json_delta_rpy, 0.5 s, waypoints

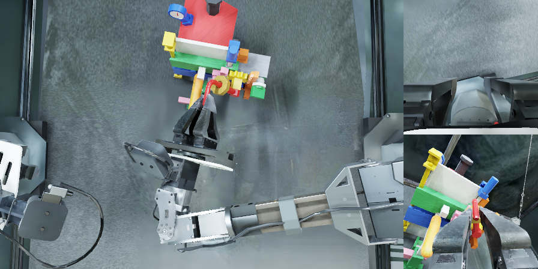R 98 -3 224, 97 -24 -5, -17 -81 57, 8. L -42 292 220, 1 0 -100, -96 28 -1, 33. Camera 2 -2 719, 8 1 -100, -1 -100 -1

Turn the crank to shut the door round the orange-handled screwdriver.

{"right": {"position": {"x": 1.7, "y": 8.4, "z": -5.9}, "rotation": {"roll": -4.8, "pitch": 1.4, "yaw": -0.1}, "grip": 0.10}, "left": {"position": {"x": 0.2, "y": 0.6, "z": -0.7}, "rotation": {"roll": 0.2, "pitch": 0.0, "yaw": -0.1}, "grip": 0.56}}
